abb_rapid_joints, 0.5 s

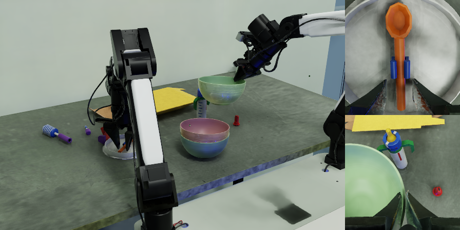R joints 23 68 58 -37 1 17, 322 -179 192, 61 22 -76, 14 -97 -17, 4. L joints -16 123 93 -57 -1 37, 402 192 16, 2 0 -100, -79 -61 -1, 28. Camera -640 667 592, 78 -49 -38, -53 -85 0
T_ROB_R: MoveAbsJ [22.7,68.4,58.1,-36.9,1.5,16.9], vmax, fine, tool0;
T_ROB_R: g_MoveTo 3.7;
T_ROB_L: MoveAbsJ [-15.8,122.7,92.5,-57.0,-0.5,36.9], vmax, fine, tool0;
T_ROB_L: g_MoveTo 28.0;

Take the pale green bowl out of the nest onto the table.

T_ROB_R: MoveAbsJ [8.5,73.5,62.3,-47.8,18.4,43.3], vmax, fine, tool0;
T_ROB_R: g_MoveTo 0.0;
T_ROB_L: MoveAbsJ [-15.9,122.7,103.5,-64.4,14.9,50.1], vmax, fine, tool0;
T_ROB_L: g_MoveTo 59.8;
